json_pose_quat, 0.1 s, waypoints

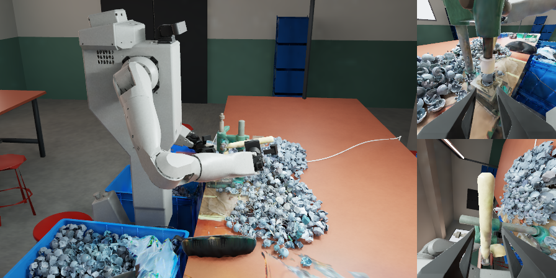R 484 0 254, -2 100 0, 20 0 -98, 51. L 286 166 101, 61 -77 -19, -78 -62 0, 38. Camera 466 -1688 899, -10 93 -34, 99 11 0
{"right": {"position": [0.484, 0.000, 0.254], "rotation": [0.703, -0.704, -0.081, -0.064], "gripper": 0.051}, "left": {"position": [0.286, 0.166, 0.101], "rotation": [0.276, 0.694, -0.336, 0.574], "gripper": 0.038}}

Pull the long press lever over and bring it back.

{"right": {"position": [0.491, -0.016, 0.261], "rotation": [0.704, -0.701, -0.085, -0.074], "gripper": 0.052}, "left": {"rotation": [0.279, 0.692, -0.337, 0.574], "gripper": 0.040}}
